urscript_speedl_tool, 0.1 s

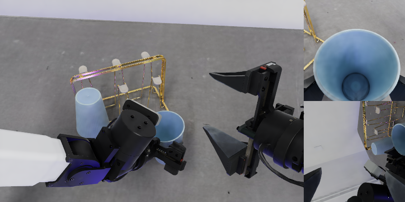R 91 327 274, -64 26 73, -2 93 -36, 87. L 28 515 338, 52 57 63, 81 -9 -58, 72. Camera 622, 0 76 65, 100 0 0

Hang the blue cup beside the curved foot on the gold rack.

speedl(in_tool([0.000, 0.000, 0.000, 0.00, 0.00, 0.00]), a=5) # right
rq_move(0) # right
speedl(in_tool([0.059, 0.007, -0.051, -0.12, 0.09, -0.70]), a=5) # left
rq_move(93) # left
